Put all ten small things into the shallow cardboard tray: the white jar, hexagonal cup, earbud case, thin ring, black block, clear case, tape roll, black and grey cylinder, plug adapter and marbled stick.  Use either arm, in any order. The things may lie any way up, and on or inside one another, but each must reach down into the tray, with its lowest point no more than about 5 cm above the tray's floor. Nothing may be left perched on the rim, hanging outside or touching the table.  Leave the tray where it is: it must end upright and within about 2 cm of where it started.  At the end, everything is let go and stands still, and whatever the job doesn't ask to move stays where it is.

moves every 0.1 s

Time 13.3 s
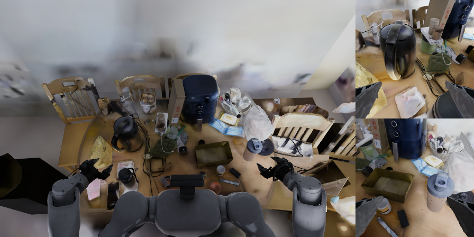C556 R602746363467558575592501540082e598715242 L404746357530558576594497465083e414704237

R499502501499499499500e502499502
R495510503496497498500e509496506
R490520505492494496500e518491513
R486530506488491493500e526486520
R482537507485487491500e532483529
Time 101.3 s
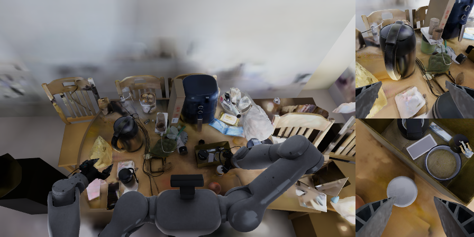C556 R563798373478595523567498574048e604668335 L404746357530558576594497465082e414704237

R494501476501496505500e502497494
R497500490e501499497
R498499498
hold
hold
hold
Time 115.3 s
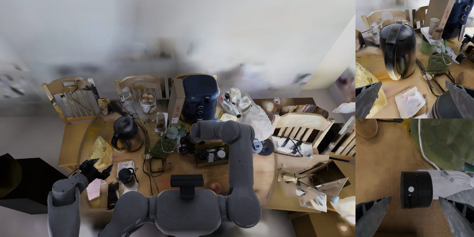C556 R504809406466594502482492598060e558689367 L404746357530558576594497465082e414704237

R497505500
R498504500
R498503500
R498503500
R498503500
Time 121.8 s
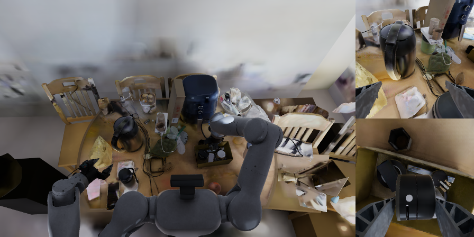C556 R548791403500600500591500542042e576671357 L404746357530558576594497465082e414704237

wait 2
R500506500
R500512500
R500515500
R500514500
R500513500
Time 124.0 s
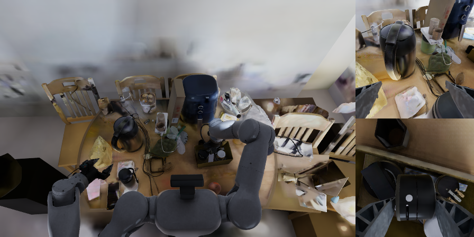C556 R548805403500600500591500542042e574679362 L404746357530558576594497465082e414704237

R500505500
R500505500
R500505500
R500505500
R500504500
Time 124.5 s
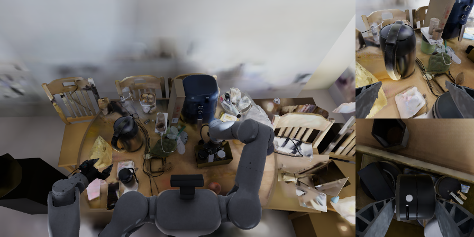C556 R548807403500600500591500542042e573681362 L404746357530558576594497465082e414704237

R500503500
R500502501
hold
hold
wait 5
R500500500500500500514
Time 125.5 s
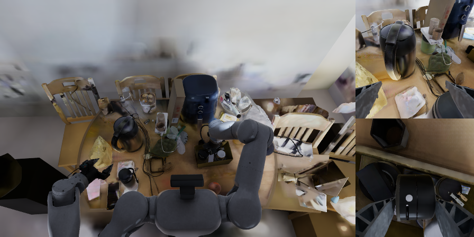C556 R548808404500600500591500542042e573681362 L404746357530558576594497465082e414704237

R500500500500500500509
R500500500500500500507
hold
hold
hold
R499484500
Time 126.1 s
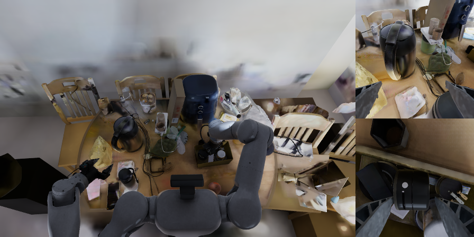C556 R548807403500600500591500542051e573681362 L404746357530558576594497465082e414704237

R499468500
R489462513
R479465523
R482479519
R492492508
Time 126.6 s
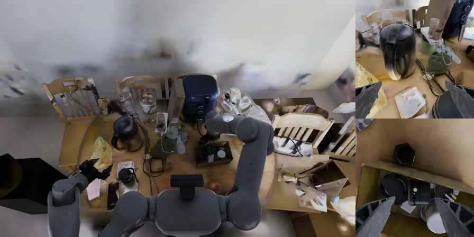C556 R543794409500600500591499542051e570674361 L404746357530558576594497465082e414704237

hold
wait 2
R496501504501502500500e500503501
R490506514502506500500e497512506
R482512522502511501500e495524510
R478517522501515501500e493532512
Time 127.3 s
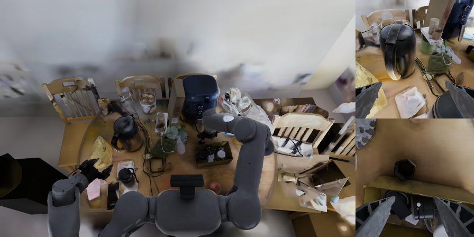C556 R538796415501600503595498530051e569679363 L404746357530558576594497465082e414704237

R478519517499516501500e492534511
R482518510497514501500e493531509
R488513504497509501500e495522505
R495507501499504500500e498510502
R498503500
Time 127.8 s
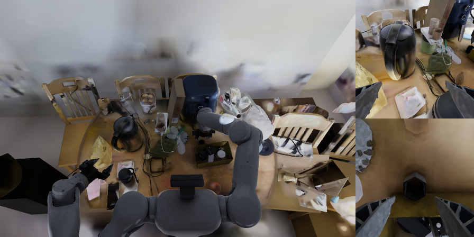C556 R532802419501600500599499513051e567690366 L404746357530558576594497465082e414704237

hold
hold
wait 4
R500505500500501500508
R500509500500501500508
R500511499499501500505
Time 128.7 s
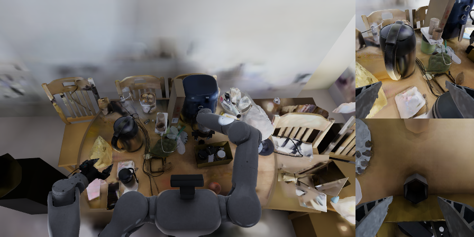C556 R532804419500600500599499512058e566692366 L404746357530558576594497465082e414704237

R500510499500502501500e507514500
R500509499e510514500
R501508498
R502507499
R502506500
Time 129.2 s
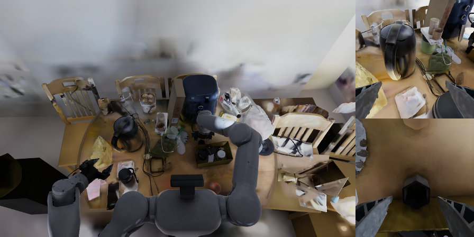C556 R532808419500600500599500511058e568697366 L404746357530558576594497465082e414704237

R501506500
R501506500e506513499
R500506500e507514499
R500506498
R502505499
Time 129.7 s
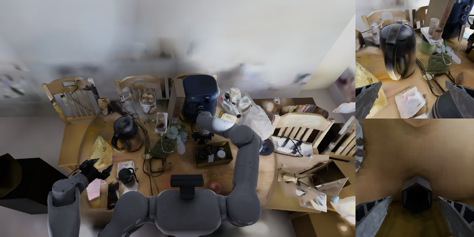C556 R532810419500600500599500511058e570701366 L404746357530558576594497465082e414704237

R502504500
R501504500
R501504500
R500503500e504509499
R500503500e504510499
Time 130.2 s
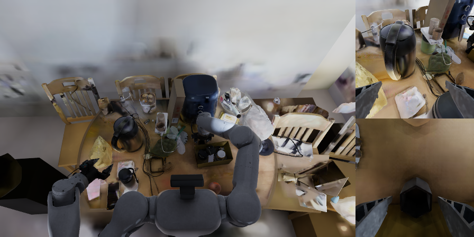C556 R531812419500600501599500511058e570703366 L404746357530558576594497465082e414704237

R501505499
R503505500
R501504500
R501503500
R500502500
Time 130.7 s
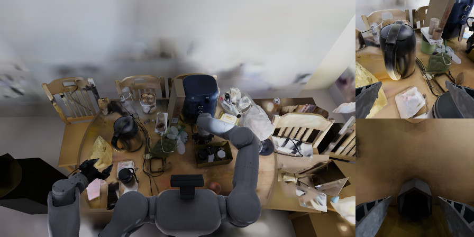C556 R532814419500600500599500510058e570705366 L404746357530558576594497465082e414704237

hold
hold
hold
hold
R500500499500500500460
R500500499500500500460
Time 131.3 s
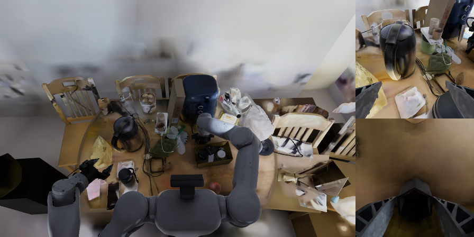C556 R532814419500600500599500510041e570705366 L404746357530558576594497465082e414704237

R500500500500500500460
R501501500499501500463
R501501500499501500463
R500500500500500499463
R502486502
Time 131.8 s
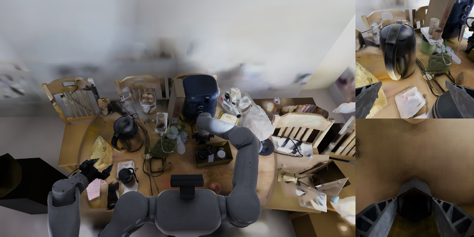C556 R532813419500600500599500510037e570704366 L404746357530558576594497465082e414704237

R504472504
R507454509
R508445511
R512447497
R516453481
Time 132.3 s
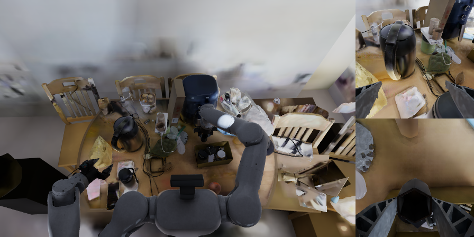C556 R535792418500600499599500510037e577691363 L404746357530558576594497465082e414704237

R518463470e540474478
R519469470e539480476
R510482481
R504492496
hold
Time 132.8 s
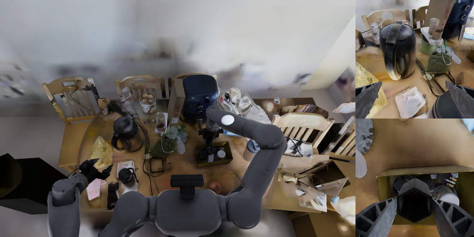C556 R541783409500600500599500510037e589683356 L404746357530558576594497465082e414704237

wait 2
R502501498501498500490e501497498
R504507491503492499490e502492496
R506513481503484498490e502486494
R508517468501479499490e502482492
R511516460499478499490e502480491
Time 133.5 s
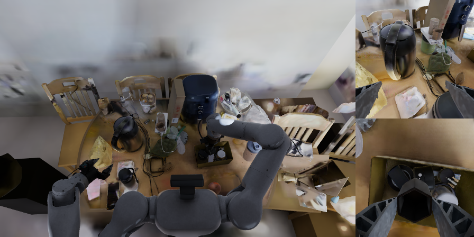C556 R543789400500600504594498534037e589679354 L404746357530558576594497465082e414704237

R511513458496481500490e501482491
R508507470497487500490e501488494
R504502487499495499490e500494497
R500499497
hold
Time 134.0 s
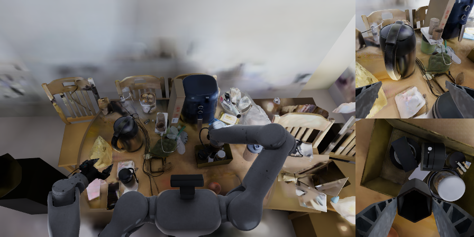C556 R546791390500600500588499548037e590674352 L404746357530558576594497465082e414704237

hold
hold
R500506500
R500512500
R501516498
R501512498499499500490
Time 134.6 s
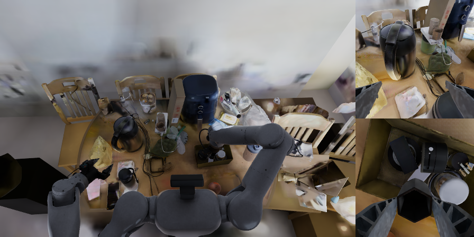C556 R546795390500600501588499548037e589677354 L404746357530558576594497465082e414704237

R501512498
R500513499
R500514499
R500513499
R500512499e494504505
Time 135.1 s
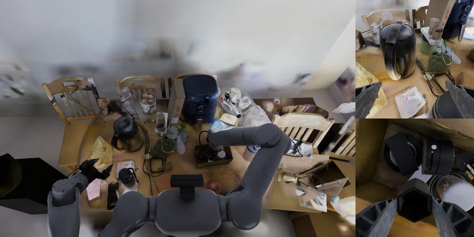C556 R545801390500600500587500549037e588680356 L404746357530558576594497465082e414704237

R500511499e494503505
R501509500
R501509499
R501506499
R501505499
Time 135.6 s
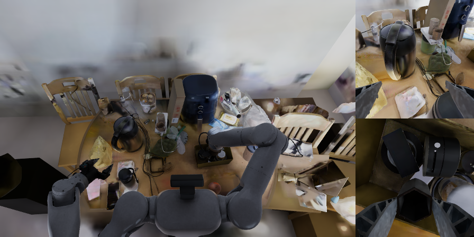C556 R546804390500600500587500549037e586681357 L404746357530558576594497465082e414704237

R501506500
R500507499
R500507499
R501506500
R501505500
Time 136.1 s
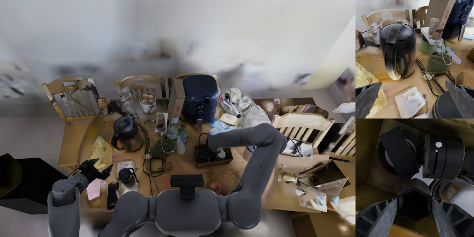C556 R546807390500600500587500549037e586683358 L404746357530558576594497465082e414704237

R500505499
R500505499
R501505499
R501505500
R501505500
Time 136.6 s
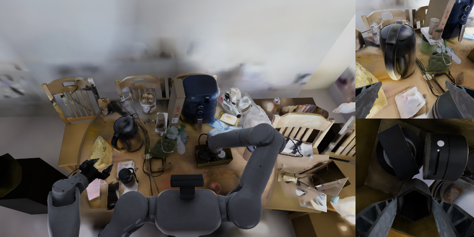C556 R546809390500600500587500549037e586684358 L404746357530558576594497465082e414704237

R500505500
R500505499
R500504499
R501504500
R501504500
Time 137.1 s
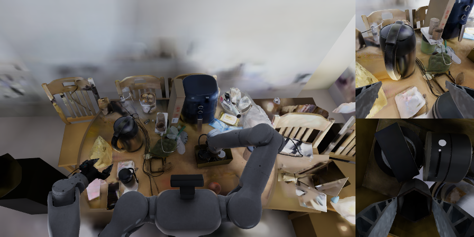C556 R546810390500600500587500549037e585685359 L404746357530558576594497465082e414704237

R500503499
hold
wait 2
R501501500500500500514
R501500500500500500510
R501500500500500500508
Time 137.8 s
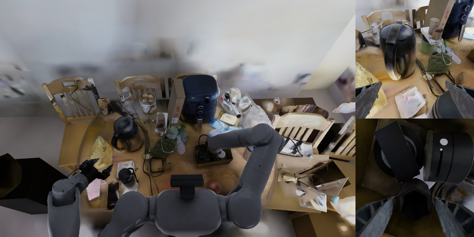C556 R545811390500600500587500549047e585685359 L404746357530558576594497465082e414704237

hold
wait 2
R500490500
R500479500
R496467501
R492460501
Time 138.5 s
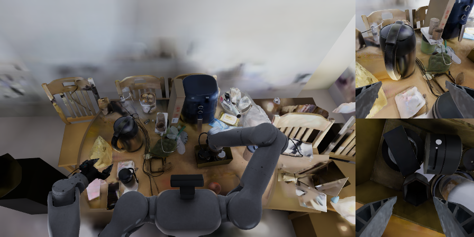C556 R545802389501600499587500549047e586680357 L404746357530558576594497465082e414704237

R482466501
R474474500
R482487498
R493495500
hold
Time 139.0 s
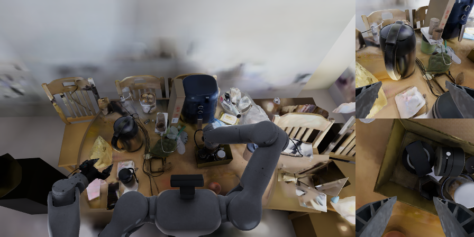C556 R538794389500600500587500549047e584675356 L404746357530558576594497465082e414704237

hold
R498499501e500500500
R495500502500498501500e499501501
R490501504501495502500e497502502
R486502505502492502500e495503504
R481502505502490503500e494504505
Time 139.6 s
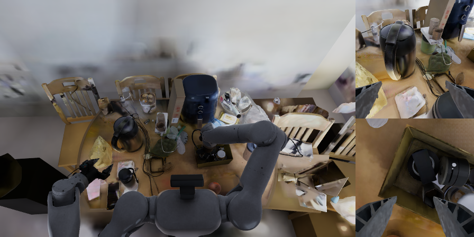C556 R534794391498600502583501556047e582675357 L404746357530558576594497465082e414704237

R477502505502488504500e492506506
R474503505502486504500e491507507
R471503504502484504500e489508508
R468504502501482504500e488510509
R466504499501481504500e487511509
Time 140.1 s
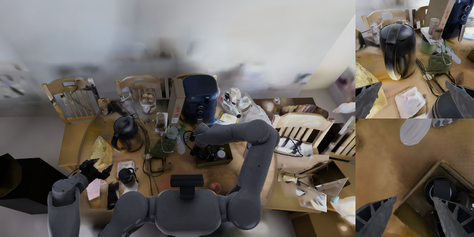C556 R520795393490599504563503578047e578679360 L404746357530558576594497465082e414704237

R464504497501480504500e486512509
R464504494501479503500e485512509
R464505492501478503500e484513509
R465505490500477503500e484514509
R466505488499478502500e483515508
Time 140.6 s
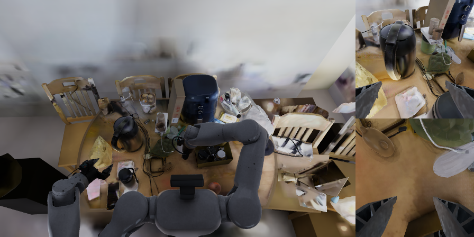C556 R503796390483599501527504596047e570685364 L404746357530558576594497465082e414704237

R468505487500479501500e483516508
R470505486500478500500e483517507
R472505486500479499500e483517506
R474505486500481499500e482517505
R476505486500481499500e483517504
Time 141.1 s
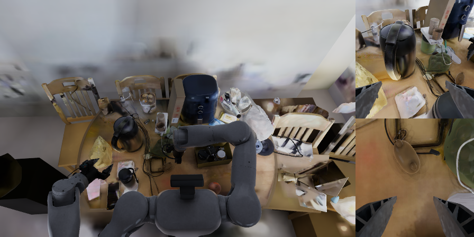C556 R489798384486599496489502599047e562693367 L404746357530558576594497465082e414704237

R479505488500482498500e483517504
R480504489501484497500e483517503
R482504491501486497500e484516502
R483503491501487497500e485515501
R485502494501489497500e486515501
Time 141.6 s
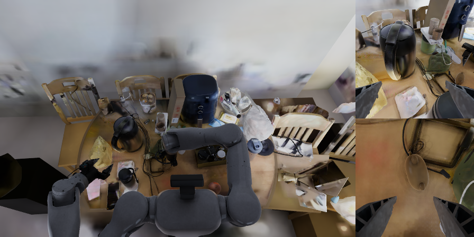C556 R482800380493600496462501592047e554700368 L404746357530558576594497465082e414704237

R486502494501491497500e487514500
R488502495502492498500e488512500
R489501495502493498500e490511499
R491500497501494498500e491510499
R492500497501496498500e491509499
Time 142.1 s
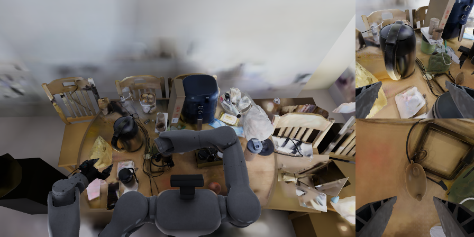C556 R477800379498600500450499587047e549705368 L404746357530558576594497465082e414704237

R494501498501497498500e493507499
R495501498e495505499
R497500499e497503500
R498500499e499502500
hold
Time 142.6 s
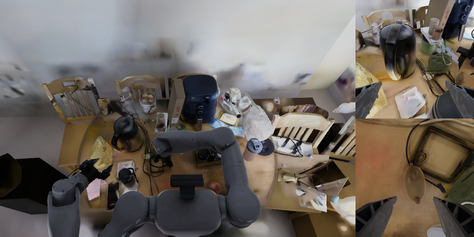C556 R476800379500600500448500585047e547707367 L404746357530558576594497465082e414704237

hold
hold
hold
R500506500500496500516
R500511500500492500515
R501515499500494499509
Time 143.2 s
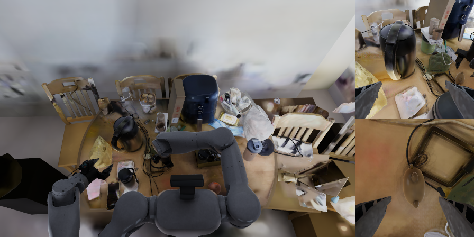C556 R475803379499600500443499582061e547708367 L404746357530558576594497465082e414704237

R501515499
R501514499
R501512499500499500500
R501511499
R501510499500498500500
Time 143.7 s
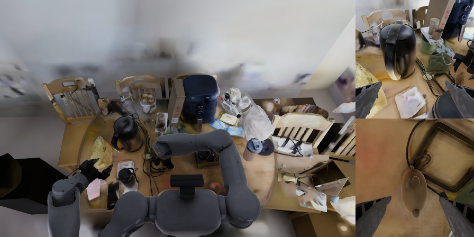C556 R475808378500600501441499581061e545711367 L404746357530558576594497465082e414704237

R501510500
R501507500
R501506500e495499500
R500506500e495499500
R501505502
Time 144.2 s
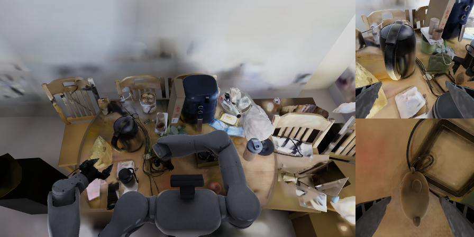C556 R475811378500600500440499580061e544712367 L404746357530558576594497465082e414704237

R501505501
R501506500
R501506500
R501505500
R501505500
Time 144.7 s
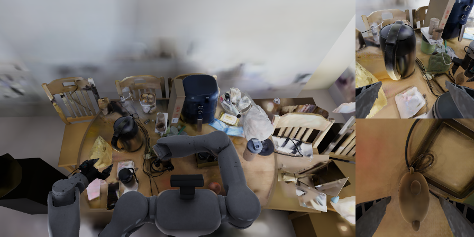C556 R475814378500600500440499580061e544713366 L404746357530558576594497465082e414704237

R500505500
R500505500
R501504500
R501504500
R501505500
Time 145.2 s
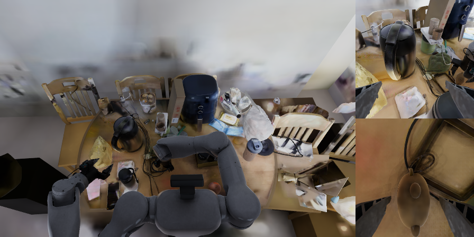C556 R475815378500600500440499580061e543714366 L404746357530558576594497465082e414704237

R501505500
R501505500
R501504500
R501503500
hold
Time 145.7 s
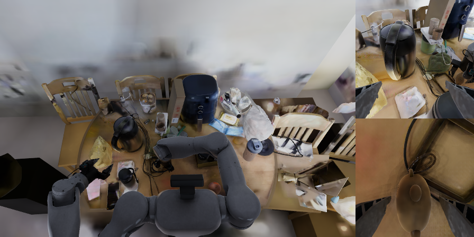C556 R475817378500600500440499580062e543715366 L404746357530558576594497465082e414704237

hold
hold
R500501500500500500460
R500501500500500500460
R500500500500500500460
R500500500500500500460
